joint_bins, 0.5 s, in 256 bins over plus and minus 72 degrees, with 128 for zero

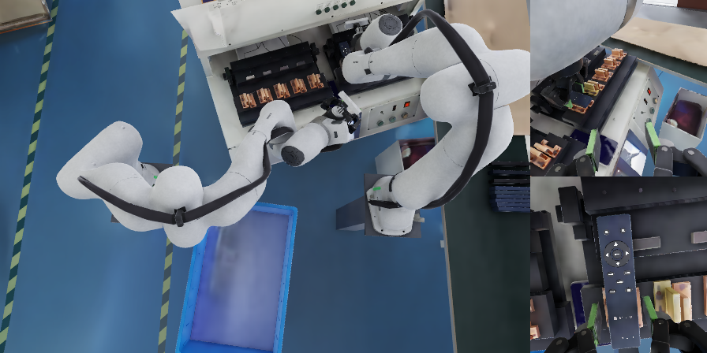R joints 33 10 -13 -144 8 166 -7, 489 -305 79, 19 7 -98, 36 -93 0, 53. L joints 50 -62 -117 -111 -20 191 -44, 262 -273 203, 67 -60 -43, -67 -74 0, 56. Camera -217 3 1258, 20 0 -98, 5 -100 1

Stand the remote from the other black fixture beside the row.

126 129 130 128 131 129 126 129 128 128 128 128 128 128 128 162
